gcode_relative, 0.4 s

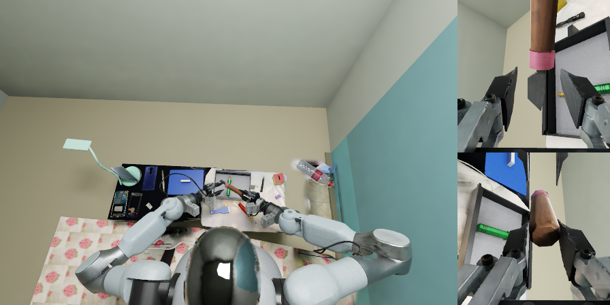R 393 -45 229, 53 71 -47, 67 -1 74, 24. L 429 49 203, 53 -70 -47, -66 0 -75, 39. Camera 73 -12 1376, 43 3 -90, 5 -100 -1

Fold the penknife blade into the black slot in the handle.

T1 G91 G1 X0.1 Y0.4 Z0.1 A0.0 B0.0 C0.0 S0.0
T2 G91 G1 X2.9 Y1.7 Z-1.1 A0.1 B0.1 C0.0 S0.0
